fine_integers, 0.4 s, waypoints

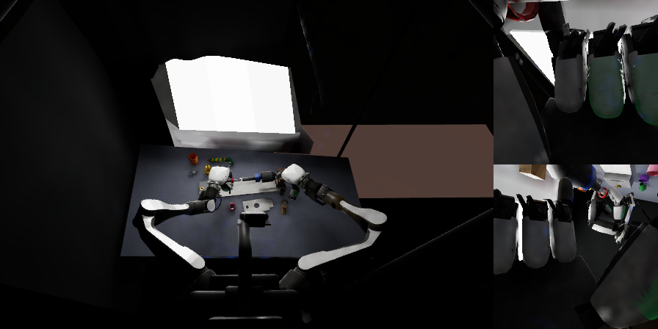R 448 -171 120, -11 56 -82, -86 -47 -21, 91, tips 25 133 70, 28 15 79, 19 75 5, 35 73 -7, 50 72 -24. L 497 90 87, 28 -80 -53, 93 10 35, 25, tips 39 -103 66, 38 -52 69, 19 -76 8, 34 -74 -5, 46 -74 -24. Camera -182 24 1294, 54 -1 -84, 0 -100 1
44788,-17062,12034,-23007,12644,5270,9113,2454,13324,7049,2757,1509,7854,1921,7532,490,3523,7302,-724,4970,7208,-2405,49710,9046,8731,15947,14612,-4777,2513,3851,-10310,6576,3785,-5216,6850,1912,-7591,805,3405,-7353,-538,4589,-7374,-2404

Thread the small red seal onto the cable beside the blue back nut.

44779,-17074,12027,-23009,12647,5271,9468,2455,13300,7054,2769,1554,7855,1921,7532,490,3527,7303,-719,4969,7208,-2406,49776,7932,8742,15905,14631,-4835,0,3852,-10319,6576,3786,-5211,6851,1911,-7591,804,3405,-7353,-539,4583,-7373,-2411
